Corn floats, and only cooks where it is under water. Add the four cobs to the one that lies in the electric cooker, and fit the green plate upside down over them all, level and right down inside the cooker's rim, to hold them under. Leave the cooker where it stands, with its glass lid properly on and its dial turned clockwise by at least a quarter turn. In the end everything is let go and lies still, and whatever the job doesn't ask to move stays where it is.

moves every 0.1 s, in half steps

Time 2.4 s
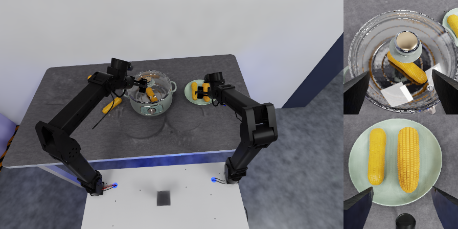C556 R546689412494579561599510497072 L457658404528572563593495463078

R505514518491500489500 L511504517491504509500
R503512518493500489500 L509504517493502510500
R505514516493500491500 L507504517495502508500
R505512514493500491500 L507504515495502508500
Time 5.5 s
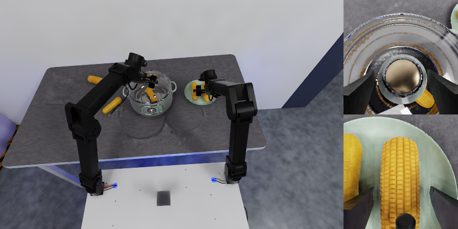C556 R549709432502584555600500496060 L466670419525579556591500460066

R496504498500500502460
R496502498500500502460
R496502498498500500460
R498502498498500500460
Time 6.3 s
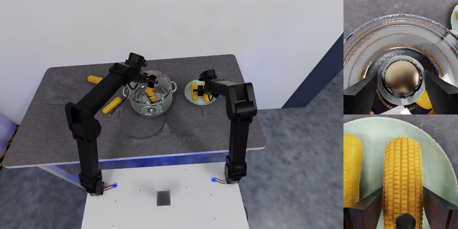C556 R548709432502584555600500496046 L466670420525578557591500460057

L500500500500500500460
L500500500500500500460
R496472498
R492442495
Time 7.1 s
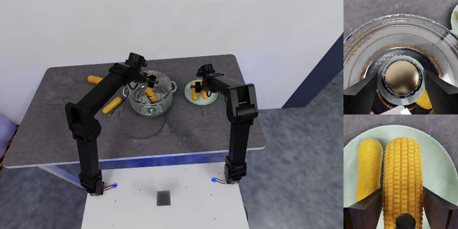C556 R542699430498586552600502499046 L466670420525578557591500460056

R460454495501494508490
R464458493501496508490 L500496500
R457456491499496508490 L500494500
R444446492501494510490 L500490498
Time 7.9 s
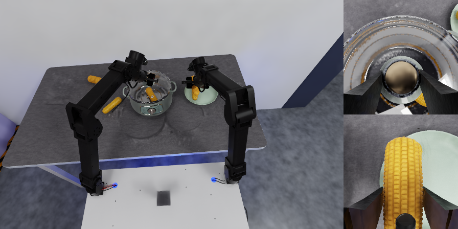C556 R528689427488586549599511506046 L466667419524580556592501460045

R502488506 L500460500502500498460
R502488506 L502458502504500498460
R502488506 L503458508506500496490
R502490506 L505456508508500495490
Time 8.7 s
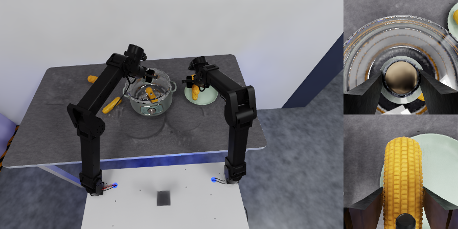C556 R528687427488586550599511506046 L466661418523581553592501460045

L503470508510500495490
L505472508508500495490
L505472510510500495490
L505470510510500495490
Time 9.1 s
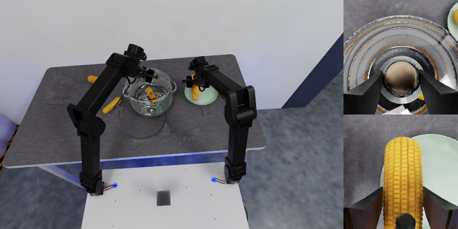C556 R528687427487586550599511506046 L466661418523581553592501460045

L505472510510500495490
L504474506508500497490
L502478504506500496490
L502484502
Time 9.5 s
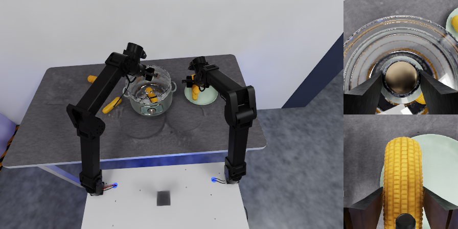C556 R529687427487586550599511506046 L466659419524579556592501460045

L502494502
hold
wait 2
R476484496502494498490 L486500477
R453468491502488496490 L469498452500498500490
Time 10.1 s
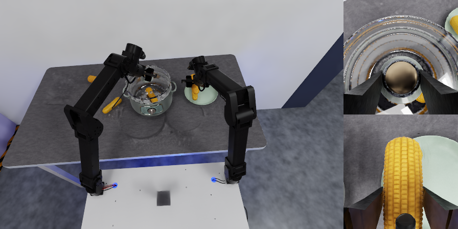C556 R526685427487585551599510507046 L465658417525579556592500460045

R435458485502482496490 L460496437
R435460481500480494490 L460496441502496500490
R439464480500480494490 L462500443
R439466482499480492490 L460502441500494502490
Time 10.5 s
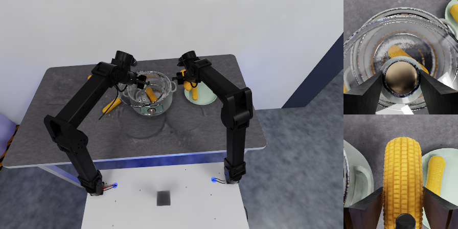C556 R514676425483583552598508520046 L457657404524579557592500461045

R437468481499480492490 L460500439
R439470480499482492490 L458500439500494502490
R439470480499482492490 L456502439
R441470480499482492490 L456504439500494502490
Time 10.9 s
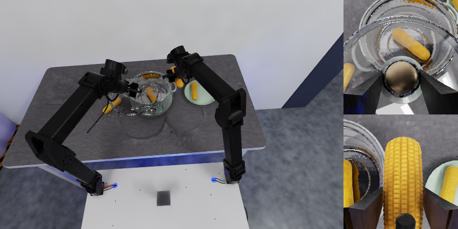C556 R501667423479583552595504531046 L450656391523578558593500464045

R443472480499482492490 L458504441
R455480483498484494490 L458506439498494502490
R467490486498488494490 L456510437498494502490
R475494490496490494490 L457514435496494502490
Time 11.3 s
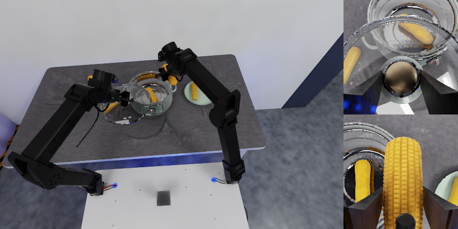C556 R493662421477583551592502539046 L442655379521577560594500467045

R482500493496494494490 L458524439496494502490
R494508494496496496490 L460536443496496502490
R500512494 L462542445496496504490
R498510496 L467554459498496502490
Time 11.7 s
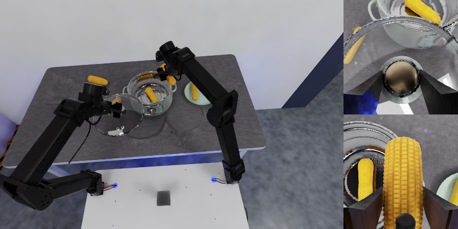C556 R492661420477584550591501541046 L435661368519578559596499471045

R498506498 L472564470500496502490
R498504498 L476568478
R498506498 L483570487500498502490
R498506498 L486572495500496502490
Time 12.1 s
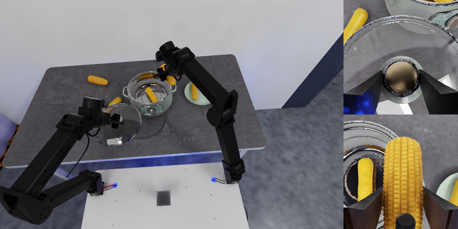C556 R492661420477584550591500541046 L431674364517579559596500473045

R498504498 L488574499
R498504498 L486572499502496500490
L488574499
L490566499502498502490
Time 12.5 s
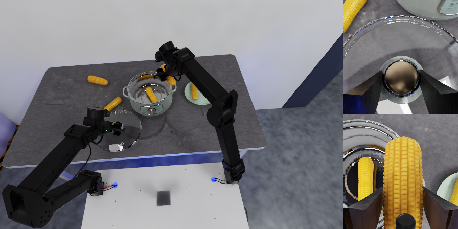C556 R492662420477584549591500541046 L428688363515579559597500476045

L496558502
L496554504
L498550502
L498544502
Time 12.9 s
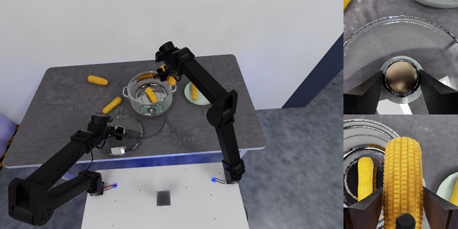C556 R492662420477584549591500541046 L428698363515579560597500476045

L498528502
L498516502
L498508500
L498508498
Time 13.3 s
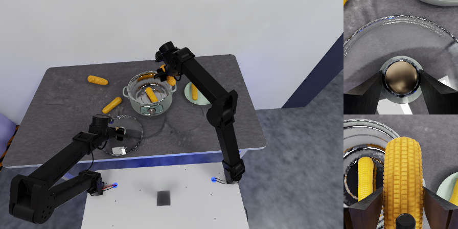C556 R492662420477584549591500541046 L428700363515578561597500476045

L496508496498500502520
L498508496498500502520
L498508496498500502517
L495518488492500503500
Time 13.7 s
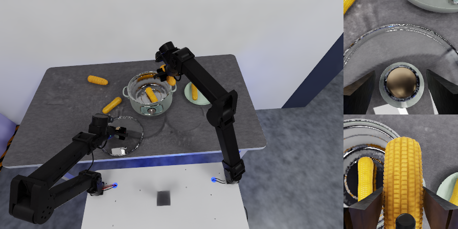C556 R492662420477584549591500541046 L428699364516576563597500476064

L495518488492500503500
L497514490494500504500
L497510492
L498488496
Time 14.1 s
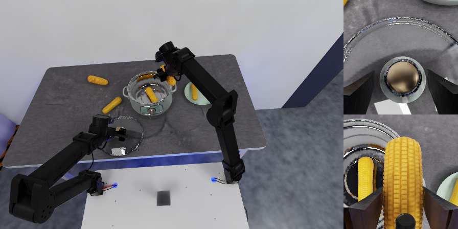C556 R492662420477584549591500541046 L428700363514578560597500476064

L500470498
L500462502
L500468500500500500505
L500476498498500500505
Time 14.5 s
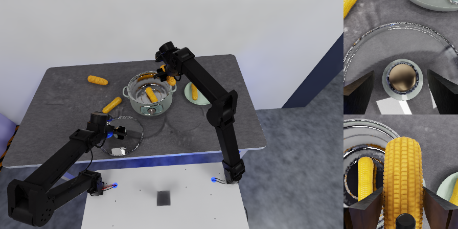C556 R492662420477584549591500541046 L428695363514579560597501476067

L500478500
L502480500
L502480502
L502480502
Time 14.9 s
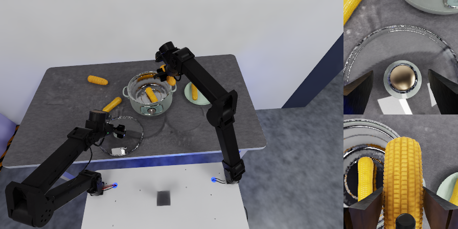C556 R492662420477584549591500541046 L428692363514579560597501476068

L502482500
L502488500
L502492502
L502494502
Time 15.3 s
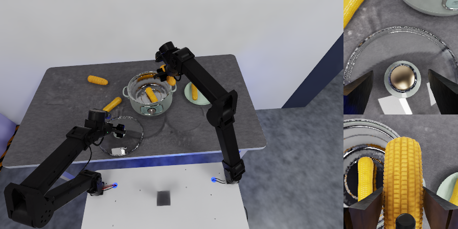C556 R492662420477584549591500541046 L427690363514579560597501476068

L502494502
L502494502
L502494502
L502496502
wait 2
R470506494495500512490 L490490525504490498500
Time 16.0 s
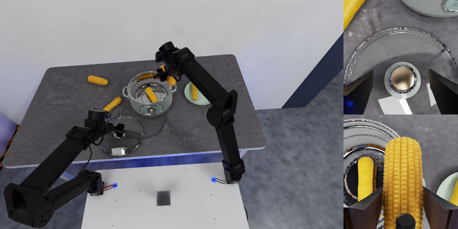C556 R491662420477584549591501541046 L427689363514579560597501477068

R441512488490498521490 L478482553506480498500
R421518482486496527490 L469476570508472501500
R421516482486496529490 L467476572510470501500
R431512487488498527490 L467478564508472501500
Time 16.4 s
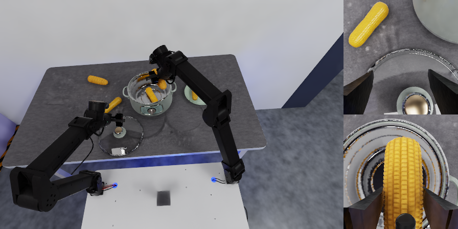C556 R478666417463583542589518543046 L423686375504576564600502492068

R433512489490498527490 L467478564508472501500
R431514489488498527490 L467478568508470501500
R433516489488498527490 L467480564508470501500
R441528490490498521490 L465482564508470501500
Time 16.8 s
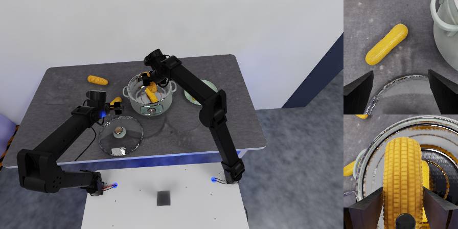C556 R466669414449579535584535542046 L418682388493573567600502509068

R446536494493500516490 L465486568508468499500
R454538497495500512490 L467488562508470501500
R464548499497500508490 L467494562508470501500
R472554504 L463498568508468501500
